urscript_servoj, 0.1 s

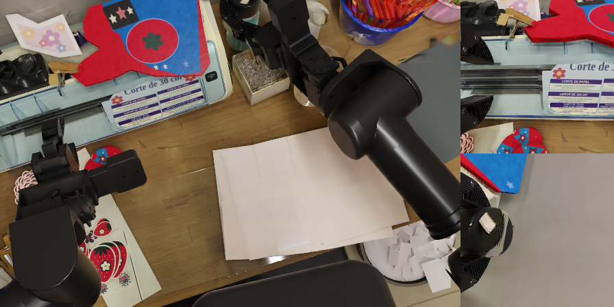R joints -6 -19 20 -104 -23 32 -9, 570 -133 178, 87 23 -43, 26 -97 0, 54. L joints -29 57 -72 -130 -32 70 -29, 435 228 153, 64 0 -77, -77 1 -64, 40. Camera 150 23 1172, 16 -5 -98, -31 -95 0
servoj([-0.1010, -0.3356, 0.3464, -1.8125, -0.4006, 0.5670, -0.1656]) # right
rq_move(125) # right
servoj([-0.5077, 0.9871, -1.2531, -2.2692, -0.5520, 1.2190, -0.5101]) # left
rq_move(157) # left

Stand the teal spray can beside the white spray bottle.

servoj([-0.1040, -0.3316, 0.3546, -1.7936, -0.3937, 0.5385, -0.1619]) # right
rq_move(222) # right
